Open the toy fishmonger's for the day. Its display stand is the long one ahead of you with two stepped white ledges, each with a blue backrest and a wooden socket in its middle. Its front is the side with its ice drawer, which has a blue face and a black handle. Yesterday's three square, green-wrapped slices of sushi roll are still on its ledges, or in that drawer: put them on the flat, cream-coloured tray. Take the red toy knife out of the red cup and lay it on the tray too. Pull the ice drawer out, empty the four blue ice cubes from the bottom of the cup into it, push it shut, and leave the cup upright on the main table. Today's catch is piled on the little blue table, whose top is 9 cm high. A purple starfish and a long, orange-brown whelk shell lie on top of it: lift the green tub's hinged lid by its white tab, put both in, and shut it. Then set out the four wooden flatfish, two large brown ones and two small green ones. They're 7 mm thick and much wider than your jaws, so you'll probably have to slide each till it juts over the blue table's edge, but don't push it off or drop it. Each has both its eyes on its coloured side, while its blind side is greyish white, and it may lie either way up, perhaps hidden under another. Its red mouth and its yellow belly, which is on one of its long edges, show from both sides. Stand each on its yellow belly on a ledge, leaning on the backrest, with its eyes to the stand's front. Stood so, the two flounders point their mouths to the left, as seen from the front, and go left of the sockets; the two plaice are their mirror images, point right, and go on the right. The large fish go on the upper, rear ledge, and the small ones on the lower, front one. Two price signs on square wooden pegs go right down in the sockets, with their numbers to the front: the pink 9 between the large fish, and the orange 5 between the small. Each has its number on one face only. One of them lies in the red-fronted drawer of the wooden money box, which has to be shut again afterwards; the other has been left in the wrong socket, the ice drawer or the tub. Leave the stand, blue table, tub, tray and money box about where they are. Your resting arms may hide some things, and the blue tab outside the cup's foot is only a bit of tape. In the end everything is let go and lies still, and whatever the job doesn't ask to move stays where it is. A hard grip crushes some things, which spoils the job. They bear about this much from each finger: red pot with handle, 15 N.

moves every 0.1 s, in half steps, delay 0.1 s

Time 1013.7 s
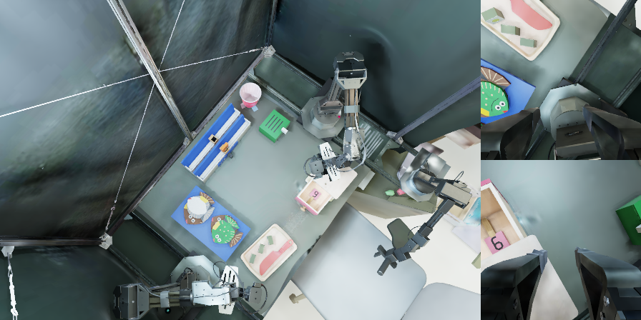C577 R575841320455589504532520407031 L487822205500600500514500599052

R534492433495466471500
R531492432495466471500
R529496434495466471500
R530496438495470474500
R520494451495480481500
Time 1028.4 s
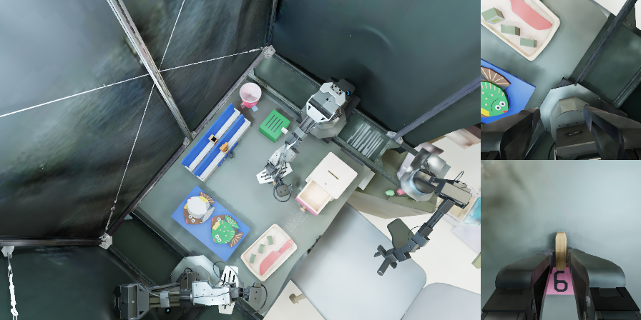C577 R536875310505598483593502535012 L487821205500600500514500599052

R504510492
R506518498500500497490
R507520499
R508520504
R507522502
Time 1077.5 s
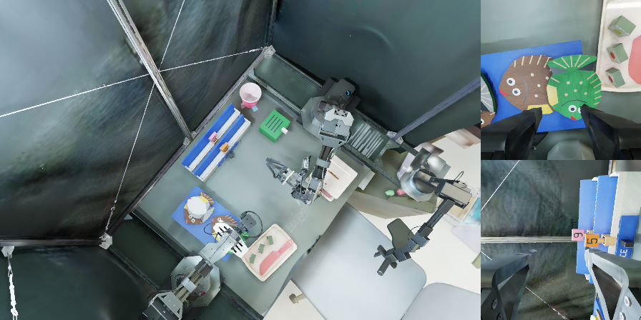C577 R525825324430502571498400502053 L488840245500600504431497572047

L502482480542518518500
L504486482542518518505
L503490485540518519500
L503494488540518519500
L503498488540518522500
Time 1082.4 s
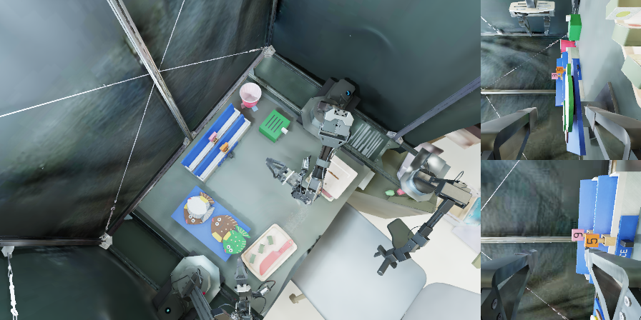C577 R525825324430502571498400501053 L498849227497500600499400500059

L490512533502498506500
L492510535
L492508529
L490504526
L491502525
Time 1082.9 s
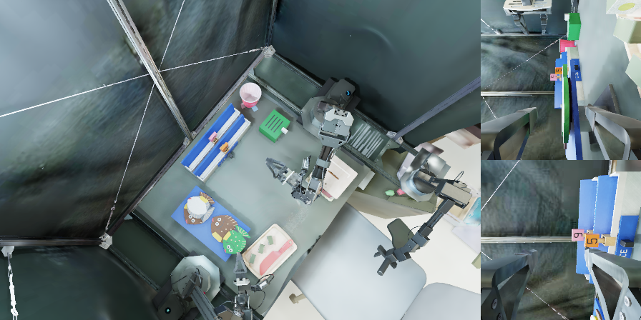C577 R525825324430502571498400501053 L497850233497500600500400500059

L491502525
L491500525
L492500519
L496502511500498500500
L502506503
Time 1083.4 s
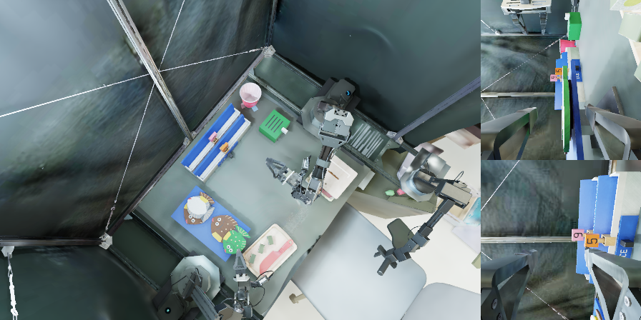C577 R525825324430502571498400501053 L497851236497499600500400499059

L501504502
L500504503
hold
L500504503500498500460
L500502503500498500460
L500504503500498500460
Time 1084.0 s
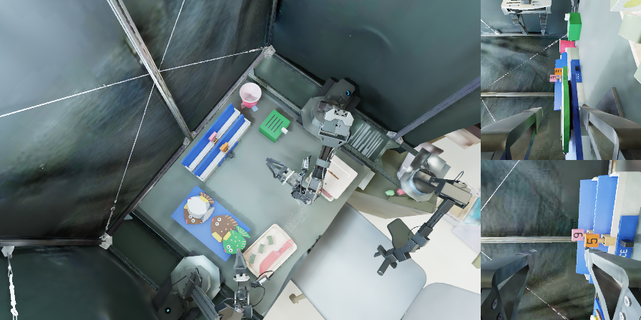C577 R525825324430502571498400501053 L497851236497500600500400500036

L500504503500498503474
L500502503498498501488
L500502503500498500494
L500504503500498503494
L500502503500498503494
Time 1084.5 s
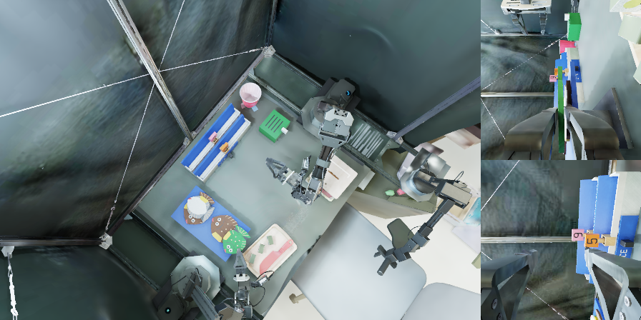C577 R525825324430502571498400501053 L497851236497500600500400500007

hold
hold
hold
L500504503
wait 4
R502502470498492501500 L497486500
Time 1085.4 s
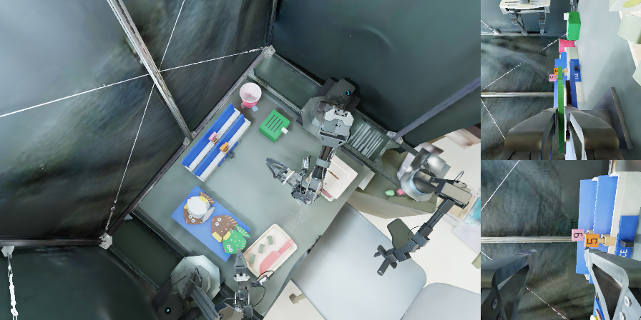C577 R525825324430502571498400501053 L497851236497500600500400500007

R506504439500486500500 L493468498
R508506420500482500500 L489458499
R510506413500480500500 L495456507
R509504411500480500500 L502456516
R508504420500482500500 L506460518
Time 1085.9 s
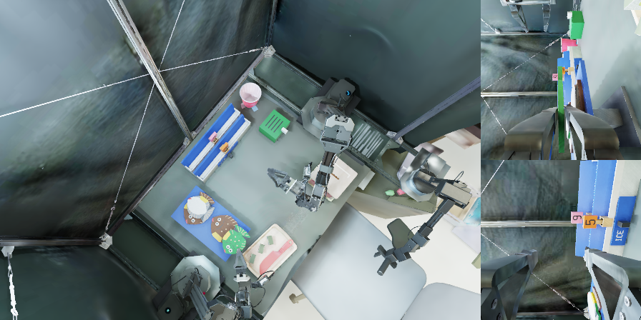C577 R527825311423502564498400501053 L498845236496501600501400501007

R508504420498482501500 L517464535503500498495
R507502418498480501500 L531466552502500496494
R505502419498482501500 L537468560
R507502418498480501500 L541466562499502493495
R510502416498480501500 L542464563501504494495
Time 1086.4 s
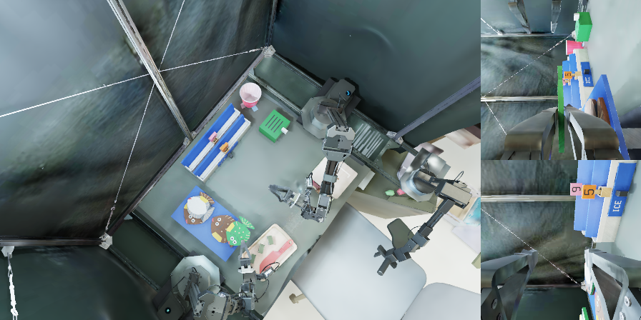C577 R528826295415502553498400501053 L502838246496500600501400500007

R510500419498482501500 L540464560
R510498419498482501500 L541460562
R509498414498480501500 L542460563
R510498419497480500500 L541460562501502494495
R508498445498486501500 L528472539501502494495
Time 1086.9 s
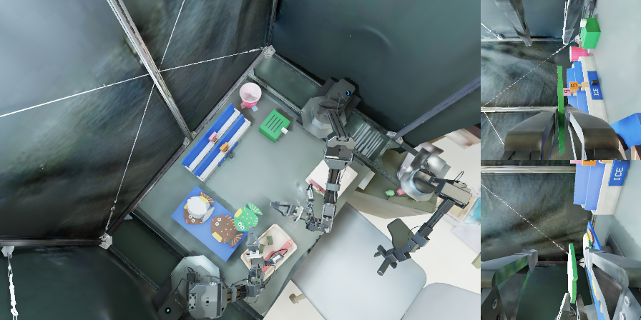C577 R529827279409502542498400500053 L510832260496500600501400500007

R505498473498494501500 L525472531502502493495
R500498490 L526474530501502494495
R498498494 L525472531
R498498497 L521472530502502493495
R498498497 L520474522502502493495
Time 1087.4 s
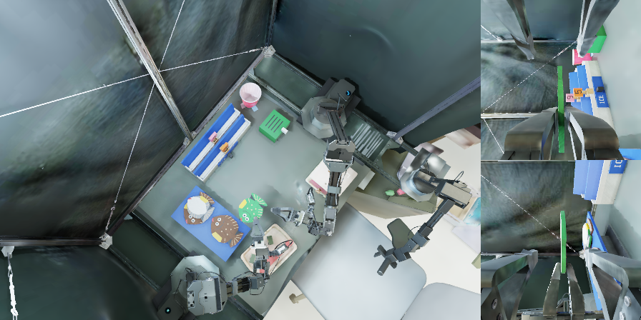C577 R530827274408502538498400500053 L514828267496501600501400501007

R498500497 L518476519503502495495
L515478516
L516480513
R496502498 L513484510
R496502498 L508490504500502497495
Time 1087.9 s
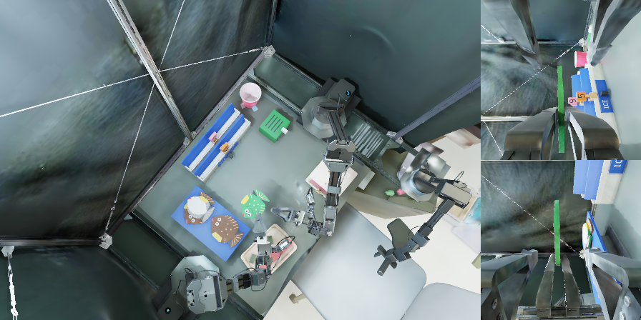C577 R530827274408502538498400500053 L516826271496500600500400500007

R496500501 L503498498501500502495
L503498498
L505496496
R496500501 L506496498
R496500501 L506494498
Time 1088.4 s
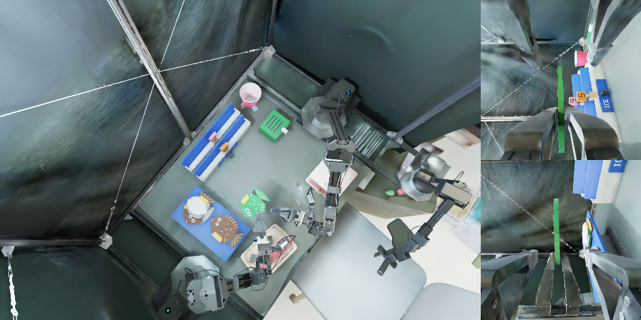C577 R529827274407502538498400501053 L516826271496500600501400500007

L506494498
L508494497
L508496497
L506494498
L506494498
L506494498
L506494498
L506494498
L506494498
L506496498
L506494498
L506496498
L506496498
L506496498
L506496498
L506496498
L506496498
L506496498
L506496498
L506496498
L504496499
L506496498
R483494508 L506496498
R466488519 L506496498
R469488519 L506496498
R467484523 L506496498
R469484519497500502500 L506496498
R477486516 L506496498
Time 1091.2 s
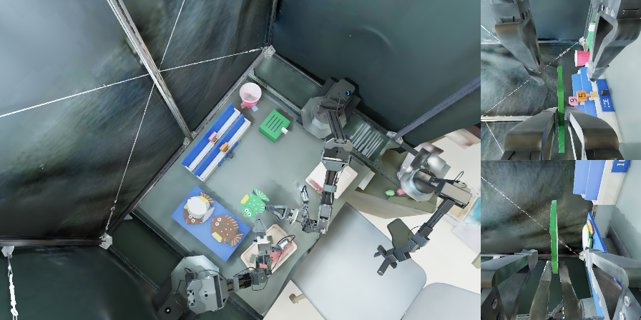C577 R524828277407501538498400500053 L516826271495500600501400500007

R477486516 L506496498
R478486515 L506496498
R480486513496498501500 L506496498
R483484514 L506498498
R486484511 L506496498
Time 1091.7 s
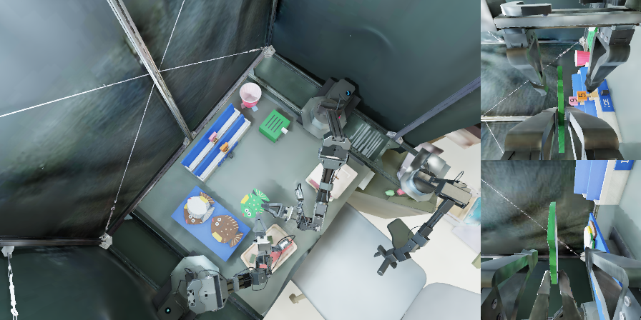C577 R519828279407501537499400501053 L516826271495500600501400500007

R494490505 L506496498
R498496501500500500500 L506496498
L506496498
L506496498
L506496498
R503496500500500500460 L506496498
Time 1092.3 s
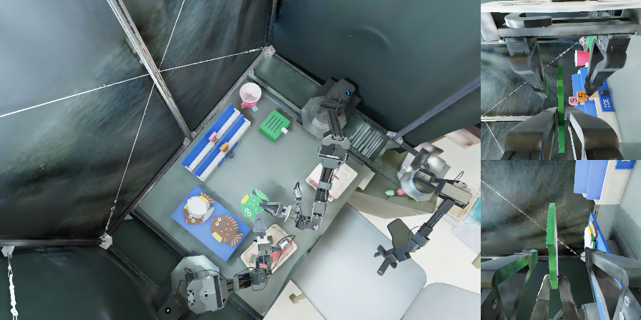C577 R517828279407501537499400501053 L516826271495500600501400500007

R500496500500500500460 L506496498
R500496500500500500460 L506496498
R500498500500500500478 L506496498
R501504502499500498493 L508490497
R503504500500500497494 L506490498
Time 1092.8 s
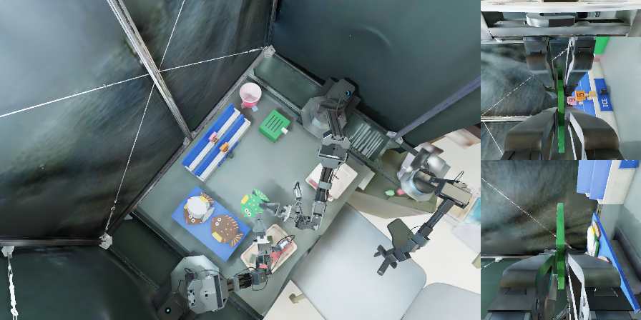C577 R517827279407500537501400501007 L516827271495501600502400501007

R503504500500500497494 L506490498
R501506502 L506490498
R503506500 L506490498
R503506500 L506490498
R501506502 L506490498
R503506500 L506490498
R500506500 L506492498
R503506500 L506490498
R503506500 L504490499
R503506500 L507492499
R501506502 L506492498
R503504500 L506492498
R503506500 L506492498
R503504500 L506492498
R503506500 L506490498
R503506500 L506490498
R501506502 L506492498
R503506500 L506490498
L506492498
R503504500 L506492498502502499514
R503506500 L506490498502502499510
R500504500 L506490498502502499506
L506494498
L506494498
L506494498
L504494499500502497514
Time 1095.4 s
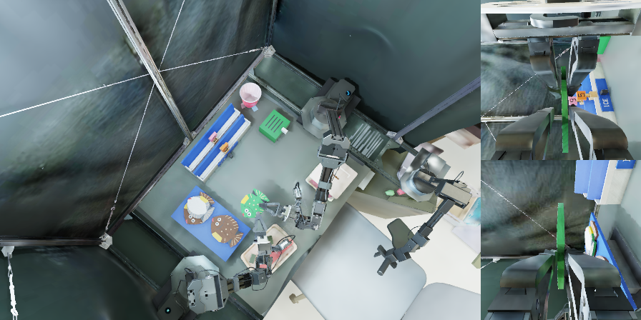C577 R517828279407501537499400501007 L516827271495500600502400500017

L506494498500502497514
L503496498500502497508
hold
hold
hold
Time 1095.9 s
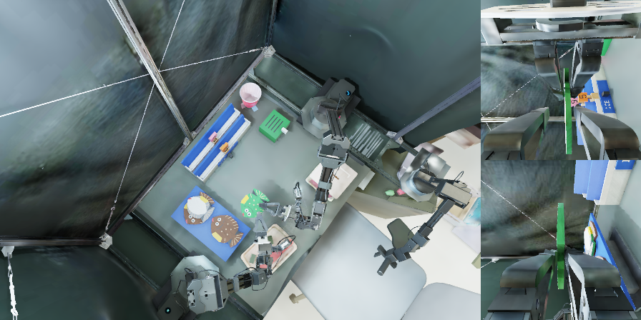C577 R517828279407502537499400501007 L517826271496499600502400499030

L501500469
L500502439
L500502439
L490502452497494492500
L477502462493488485500
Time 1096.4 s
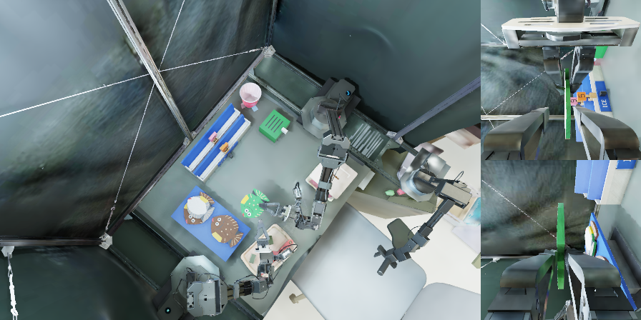C577 R517828279407501537499400501007 L518825263497499600499400499030

R497498512492506499494 L462506484489478476500
R494496525485512497494 L457510501486472470500
R492492535479518496494 L451514513485468468506
R490488539479520496494 L453514514485468468506
R482490558472524497494 L453514514485470468506
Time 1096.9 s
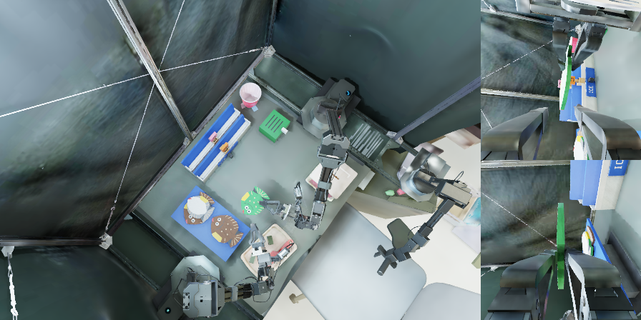C577 R517829282410505542498400506007 L510827260482509598480402505033

R477496574469528496494 L454516513484472470500
R480496559478522497494 L467512510488480479500
R482500565478524497494 L467510510490478477500
R484502571473528498494 L465514510486476473500
R483502582469534499494 L457514513485472468506
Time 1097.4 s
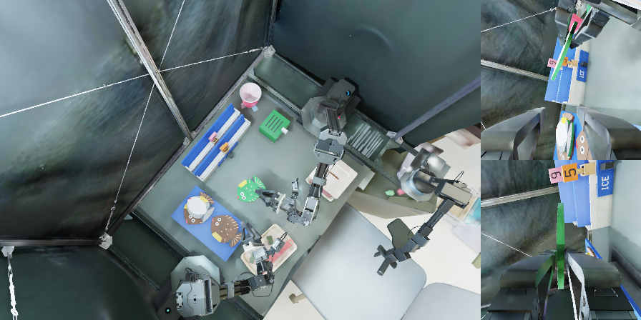C577 R514830294418515555499403524007 L502829262468523592460409508038

R481502589469536499494 L454514513485470468506
R483502588468538502494 L456516512485470468505
R487504584470538504494 L456516512484470467500
R493504582471538502494 L456516512484470467500
R495502581471538502494 L456516512484470467500
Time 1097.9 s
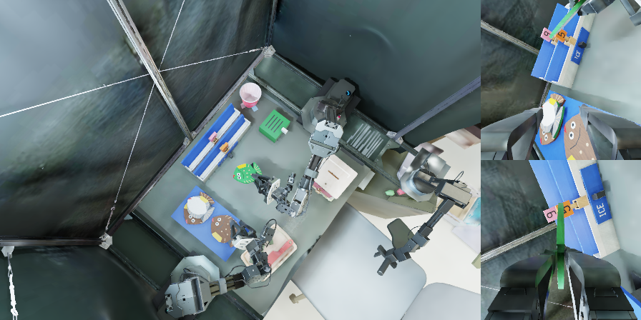C577 R511833311435528570510411544007 L493831264457541581437422506045

R499502580472540504494 L457516511484470467506
R501502576474540505494 L460514511487470467506
R503504574475540507494 L460514511487472467505
R501504573477540506494 L459516512485472468500
R505502568477542506494 L459516512484472467500
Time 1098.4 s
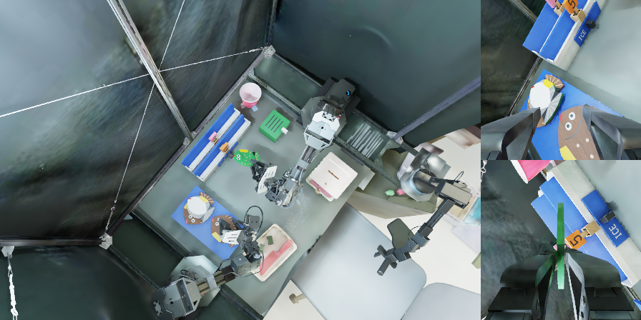C577 R510834326455540580528422555007 L483834265454560565420440497051

R506504566477542506494 L460516511484472467500
R508502562476542509494 L461514513487472467500
R509502559477542510494 L463512514487472467500
R509500554479542509494 L461514513485472468500
R510502551479542509494 L461514513485472468500
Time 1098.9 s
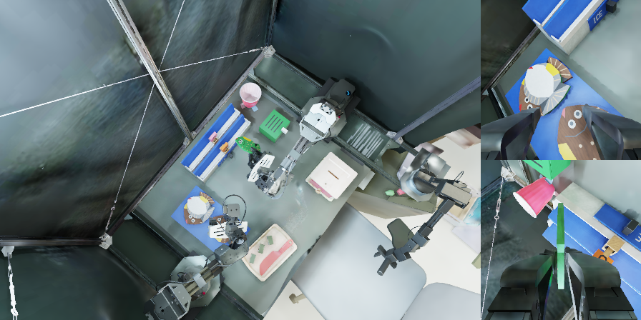C577 R511835338476551583550433555007 L474837267458577548410461483052

R506500546477544510494 L463512514487474467500
R504496540477544513494 L464512516487474467500
R501494537477544513494 L464512516487472464500
R502494534477544513494 L464512516487472464500
R502496532480544513494 L462512517488472466500
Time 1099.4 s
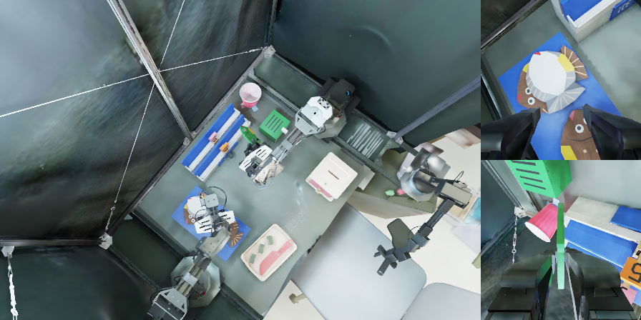C577 R512836348498561579571445544007 L465839268470590531408480467052

R499494528480544513494 L462516517487472467500
R499494524480544513494 L464516518487472467500
R499494521480544513494 L462520517484472467500
R495494519483544514494 L462518517486472466500
R492496519483544514494 L462514517487470467500
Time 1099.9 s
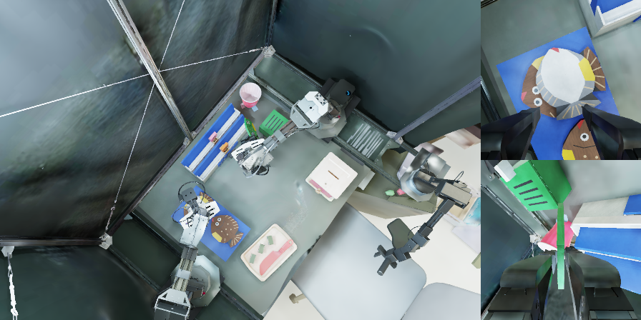C577 R512837353514569571585455527007 L457842270485597518413496451052

R490500516483544514494 L461514515487470467500
R488504514483546511494 L462514517487472467500
R485504510483546511494 L475510510491482476500
R482502509483544511494 L490508500496492488500
R478502507484544512494 L503506500
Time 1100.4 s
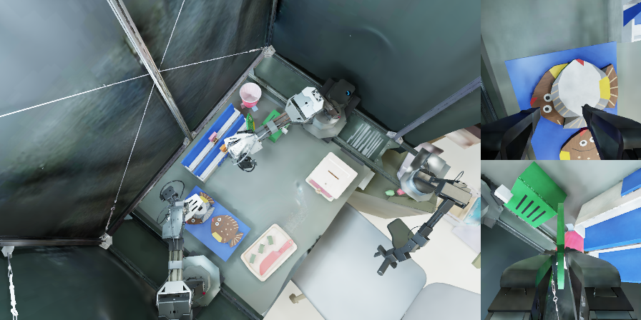C577 R510836357528577557594465501007 L449844271505600507426508433052

R474502505484544512494 L504506505
R471500505484546512494 L501504504
R468500505483546511494 L502506503
R461496503481544512494 L501506504
R458496502483544514494 L501506504
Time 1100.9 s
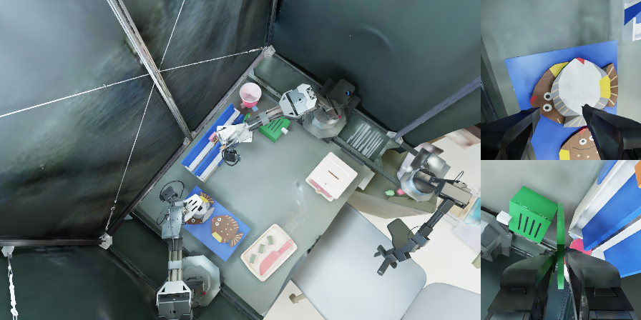C577 R503836359536586537592474471007 L449844270506600506427508433052

R456494502483542514494 L501504504
R457496501484538512494 L501504504
R465496497487530510494 L501504504
R469496496489524509494 L501504504
R472496497491520507494 L501506504
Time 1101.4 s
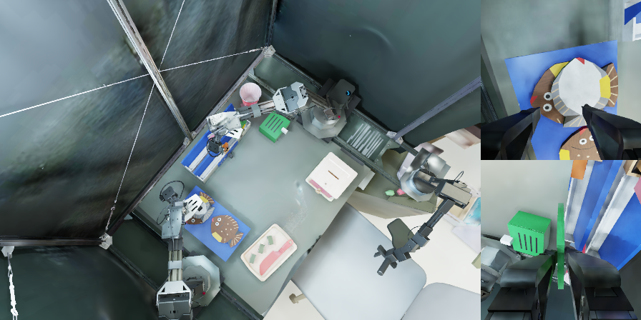C577 R495835361536591520583478449007 L449844270506600506427508433052

R476494496491516507494 L502506503
R479494499492514506494 L501506504
R479494499492514506494 L501504504
R479496499492514506494 L501506504
R480496498492514506494 L501506504
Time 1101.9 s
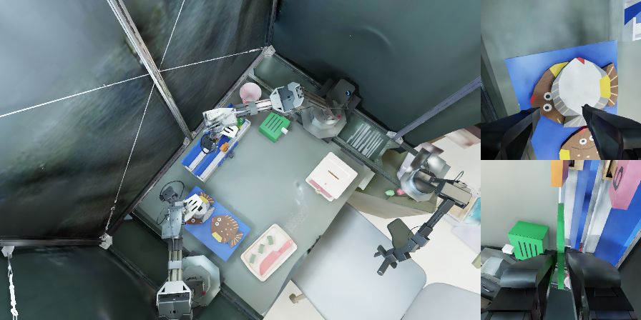C577 R491835361534593514579479443007 L449844270506600506427508433052

R488496497494510505494 L501504504
R492498496495506504494 L501504504
R493498495495504504494 L502506503
R493498495495504504494 L502506503
R495498497 L501506504
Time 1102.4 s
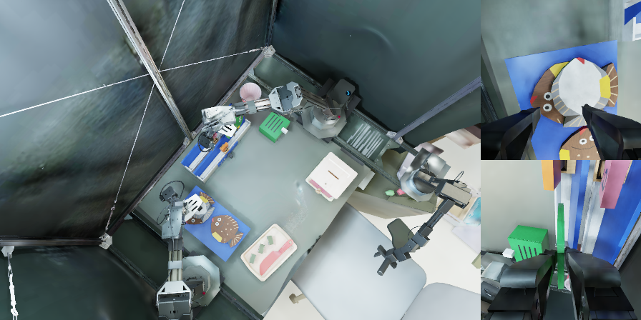C577 R489835361533594512578480440007 L449844270506600506427508433052

R495496497496504501494 L501506504
R495498497 L502506503
R496496495 L501506504
R496496495494502502494 L501506504
R495498497495504504494 L502506503
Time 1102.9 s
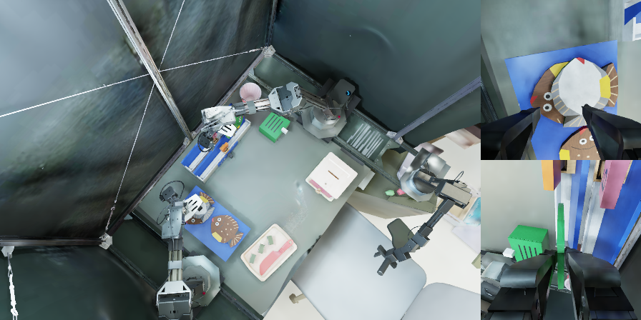C577 R489834361534593512577480440007 L449844270506600506427508433052

R495498497495504504494 L501506504
R496496495495504504494 L501506504
R499496498 L501506504
L501506504
R499496498 L501506504
R500496497 L501506504
R499496498 L501506504
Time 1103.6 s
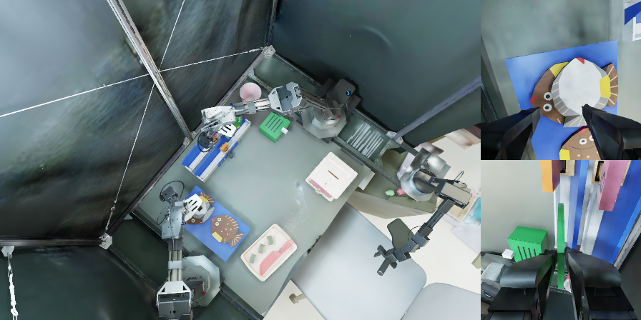C577 R489835361533594512578480440007 L449844270506600506427509433052

R499496498 L501504504
R500494497 L501504502
R500496497
R500496497
R499496498
R500494497
R500494497 L499504498
R499496498
R499494498
R500494497
R500496500
R502498503
R504504505
R502506506497504502494
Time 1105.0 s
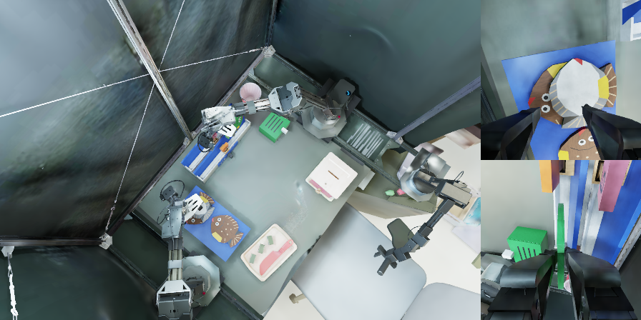C577 R489836361533594512578480440007 L449845271507600506426509433052

R501500504495504504494
R501500504495504504494
R501500502495504504494
R500502500495502504494
R501500502495502504494
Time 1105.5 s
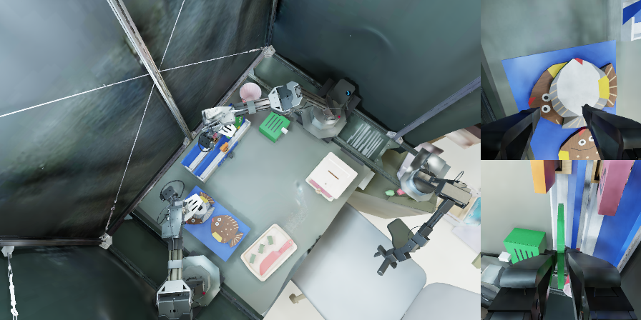C577 R489839362534593512577480440007 L449845271507600506426509433052

R501502502495502504494
R500500500495504504494
R500502500495504504494
R500502503495504504494
R501502502495504504494
